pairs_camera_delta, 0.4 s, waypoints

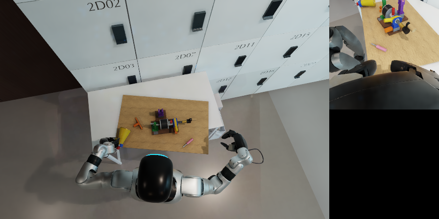R 302 162 1040, -80 1 60, 30 -86 41, 22, tips -27 71 135, -27 99 127, -55 42 57. L -267 171 1137, 59 -31 75, -80 -12 58, 12, tips 24 72 126, 29 93 125, 56 43 50. Camera 1181, 1 -36 -93

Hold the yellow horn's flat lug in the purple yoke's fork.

R: position x=+0 y=+0 z=+0 grip=+6 thumb thumb_x=+0 thumb_y=+1 thumb_z=+0 index index_x=+0 index_y=+0 index_z=+0 | L: position x=+0 y=+0 z=+0 rotation rx=+0.0 ry=-0.1 rz=+0.0 grip=+15 thumb thumb_x=+1 thumb_y=-3 thumb_z=+1 index index_x=+1 index_y=+3 index_z=+1
